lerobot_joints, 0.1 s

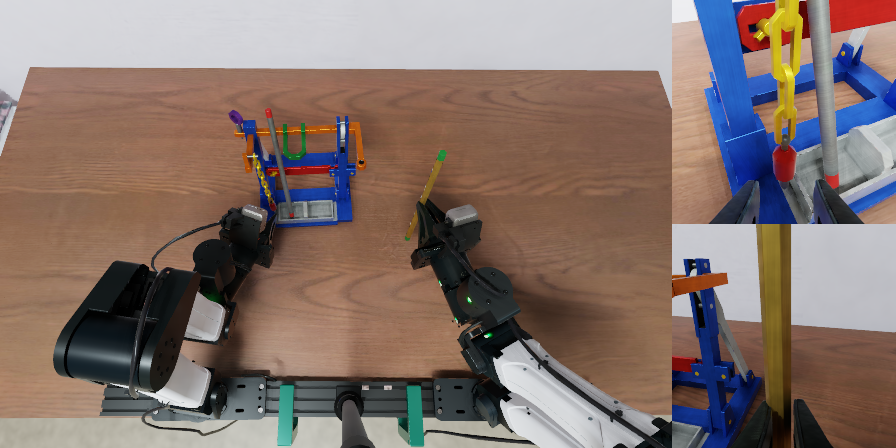R joints 28 64 9 52 9 4, 307 -121 191, 95 31 -6, 31 -95 -6, 11. L joints -9 102 8 74 13 4, 335 167 65, 88 -35 -33, -36 -93 1, 27. Camera 60 34 796, 34 -1 -94, 0 -100 1
{"right_j1.pos": 28.0, "right_j2.pos": 64.1, "right_j3.pos": 8.5, "right_j4.pos": 51.9, "right_j5.pos": 9.3, "right_j6.pos": 4.5, "right_grip.pos": 12, "left_j1.pos": -8.9, "left_j2.pos": 101.6, "left_j3.pos": 8.4, "left_j4.pos": 73.8, "left_j5.pos": 12.9, "left_j6.pos": 3.6, "left_grip.pos": 30}

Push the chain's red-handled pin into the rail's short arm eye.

{"right_j1.pos": 30.7, "right_j2.pos": 64.9, "right_j3.pos": 9.7, "right_j4.pos": 51.5, "right_j5.pos": 11.1, "right_j6.pos": 4.6, "right_grip.pos": 0, "left_j1.pos": -9.3, "left_j2.pos": 102.4, "left_j3.pos": 9.3, "left_j4.pos": 74.0, "left_j5.pos": 12.4, "left_j6.pos": 3.4, "left_grip.pos": 30}
